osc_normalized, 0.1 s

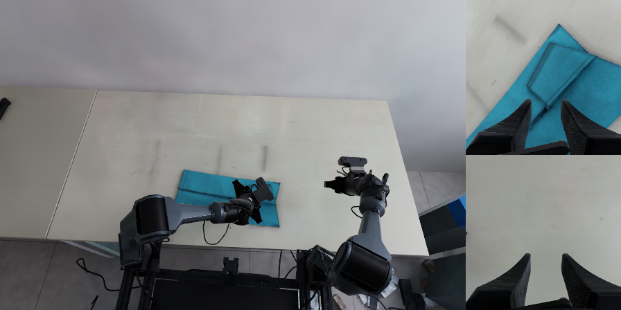R 259 -381 143, 41 1 -91, 1 -100 -1, 37. L 213 -65 84, 51 -16 -85, -75 -57 -34, 38. Camera -127 -18 1044, 47 3 -88, 7 -100 1

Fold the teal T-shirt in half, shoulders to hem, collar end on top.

[0.000, 0.000, 0.000, 0.000, 0.000, 0.000, 0.23, -0.008, -0.038, -0.004, -0.043, 0.030, 0.100, 0.23]
